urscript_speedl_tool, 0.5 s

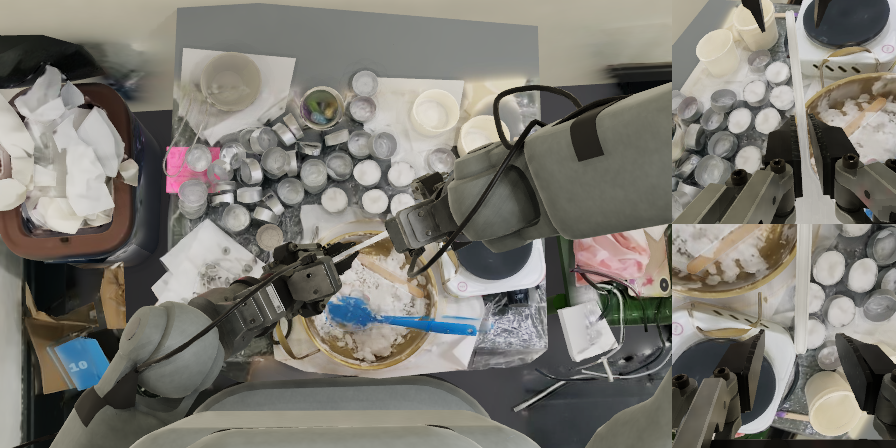R 117 1062 178, -10 98 14, -42 -17 89, 49. L 19 1055 130, 61 67 42, 42 18 -89, 8. Camera 1196, 0 99 15, 100 0 0

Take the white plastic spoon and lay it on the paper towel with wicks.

speedl(in_tool([-0.005, 0.037, 0.014, 0.08, -0.10, 0.61]), a=5) # right
rq_move(130) # right
speedl(in_tool([-0.159, -0.076, -0.114, 0.56, -0.17, -0.82]), a=5) # left
rq_move(255) # left
